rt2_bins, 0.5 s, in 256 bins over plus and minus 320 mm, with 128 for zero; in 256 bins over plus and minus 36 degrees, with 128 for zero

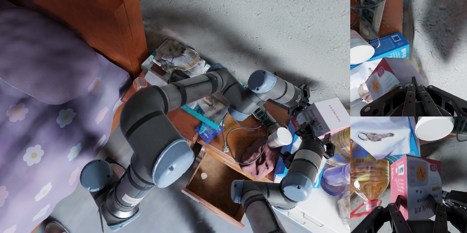R 585 -303 259, 93 -11 -35, 15 98 11, 67. L 658 -231 253, 44 -68 -59, 86 14 49, 0. Camera 65 1 1072, 31 20 -93, 54 -84 0

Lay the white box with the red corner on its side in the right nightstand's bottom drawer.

0 121 130 133 141 142 144 161 119 132 133 140 141 143 255
